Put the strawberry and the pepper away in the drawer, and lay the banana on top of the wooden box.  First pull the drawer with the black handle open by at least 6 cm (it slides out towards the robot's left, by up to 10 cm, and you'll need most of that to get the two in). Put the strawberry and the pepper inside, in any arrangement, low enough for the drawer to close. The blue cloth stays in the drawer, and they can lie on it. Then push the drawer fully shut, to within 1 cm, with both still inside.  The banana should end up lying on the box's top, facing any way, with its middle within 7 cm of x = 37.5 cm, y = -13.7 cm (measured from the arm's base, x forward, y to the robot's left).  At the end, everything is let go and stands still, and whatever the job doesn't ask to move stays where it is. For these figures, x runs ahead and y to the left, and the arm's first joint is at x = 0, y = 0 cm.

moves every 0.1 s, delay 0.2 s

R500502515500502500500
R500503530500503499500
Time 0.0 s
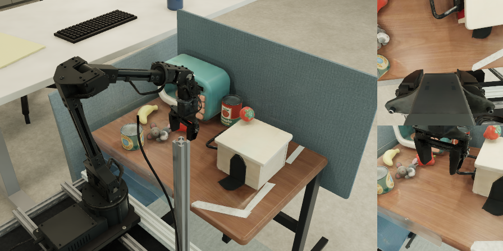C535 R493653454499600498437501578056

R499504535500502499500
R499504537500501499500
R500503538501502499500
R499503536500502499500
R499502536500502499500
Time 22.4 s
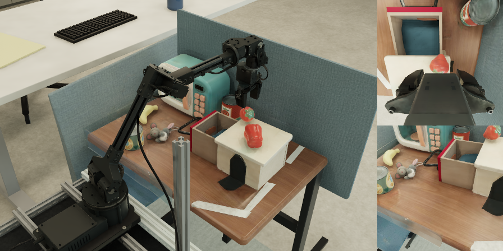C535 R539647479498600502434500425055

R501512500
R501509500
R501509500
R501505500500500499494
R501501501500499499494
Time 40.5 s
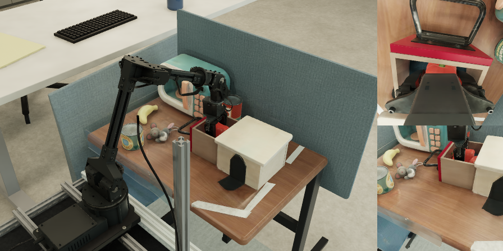C535 R519669481503600497446499416052

R495463504
R485480512499502496500
R475495520497504494500
R468502524496503495500
R470508522496503495500
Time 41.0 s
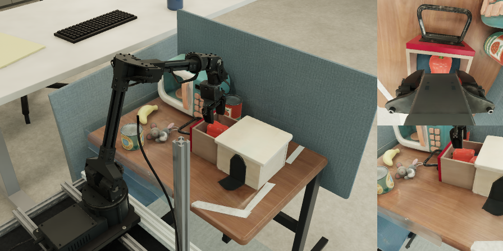C535 R515658484507600494442500419052

R476514517496503495500
R481514513496502496500
R489516507496502496494
R495517501497502497494
R499516499498502498487
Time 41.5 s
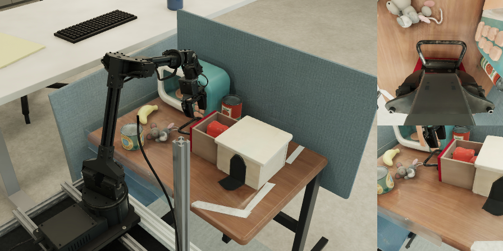C535 R504661492516598488437501423050

R500513499498502499487
R500511499498501499492
R499510499498501499500
R499509499499502499500
R499509499499502499500
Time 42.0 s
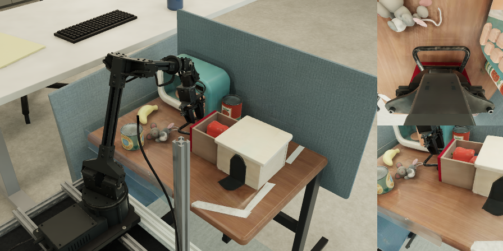C535 R504667492519597484435501424035

R499509499
R499506499
R500503499
hold
hold
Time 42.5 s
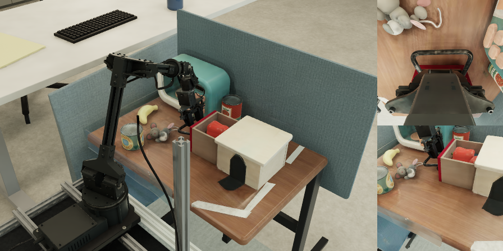C535 R504669491520597484434500425035

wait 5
R506499496
R511496492
R517495487
R521495484
R527496479
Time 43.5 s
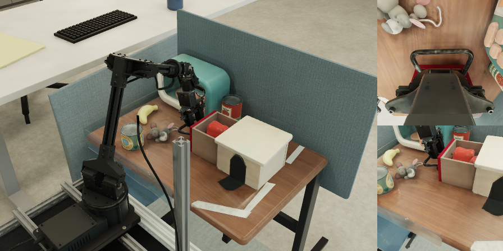C535 R506670490519597482434499425035

R533498473
R526497478500503498500
R524496479500503498500
R524496480
R523497480
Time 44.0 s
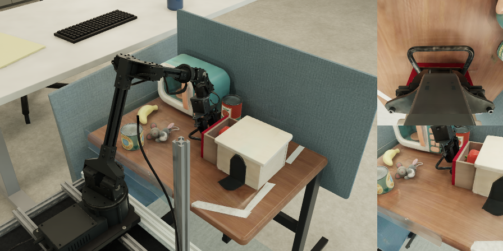C535 R515670483519596482435499424035

R517497484
R515497486
R515496487
R515496487
R513497487
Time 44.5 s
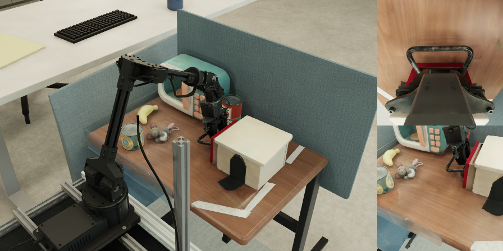C535 R521670478519597482434499425034

R512496489
R512496490
R512496489
R512497489
R510497490
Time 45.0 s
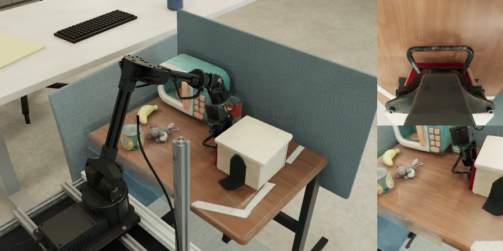C535 R525670475519597483434499425034

R507497492
R506497494
R506497495
R506497494
R504498495
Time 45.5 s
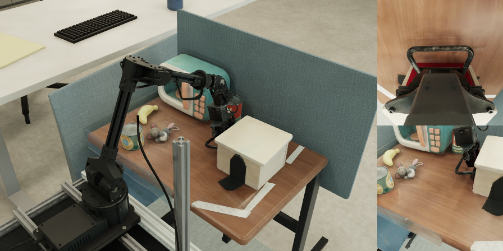C535 R526670473519597482434499425034

R503498497
R502498498
R502498498
R502499499
R494485504501500501500
R486472511502500503500
R480465518505502502500
R473467524507503503500
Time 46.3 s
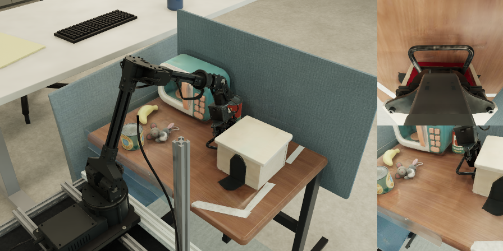C535 R526664473519596482434499425034

R466478529507507503522
R461487533509513503522
R461494532508509505512
R461496531507508505500
R459498533508512505500
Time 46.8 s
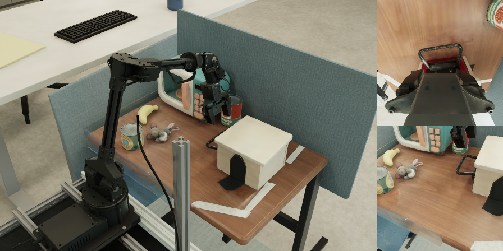C535 R517655480519597484422505437055

R461499530507509505500
R459500530506508505500
R457502531507512506500
R459503529506509507500
R458503528505509507500
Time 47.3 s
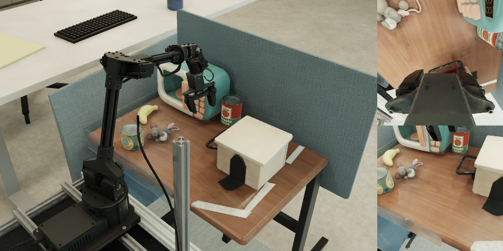C535 R506653489518598489411511456055

R455504530506512506500
R458506527504509507500
R457506527504508508500
R454506529505512507500
R457506525503509507500
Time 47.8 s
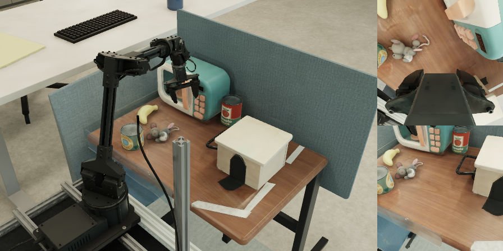C535 R495652499516599493404514476055

R455506525503508508500
R453506527503511508500
R456505523502509508500
R455509523503510508500
R453511524503513508500
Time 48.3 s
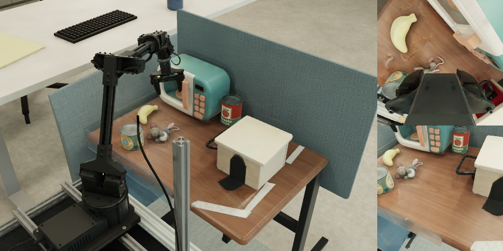C535 R481653510513599497401513501055

R460510519502508508500
R463518515502507508500
R465523514502511508500
R468521512502509508500
R471521508501506508500
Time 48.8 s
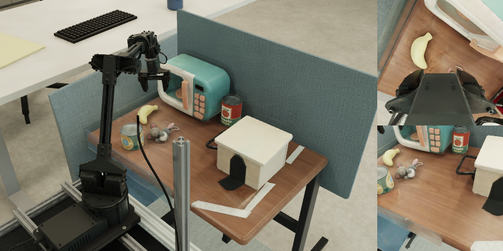C535 R472658516510600498403510521055

R475518506501506508500
R477517505501505508500
R477516503500504507500
R477514503500504507500
R478513503500503507500
